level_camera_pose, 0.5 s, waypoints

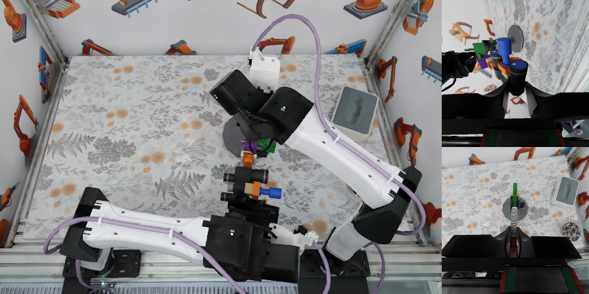R 84 645 466, 11 59 80, 99 -1 -13, 15. L 49 691 256, 27 60 75, -5 79 -61, 37. Camera 948, 1 87 50, 100 -1 0
R521661366511559580599499487015 L512673314527560575495579439037

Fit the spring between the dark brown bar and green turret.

R520660364508556583600500490000 L512673315525559576495580440000
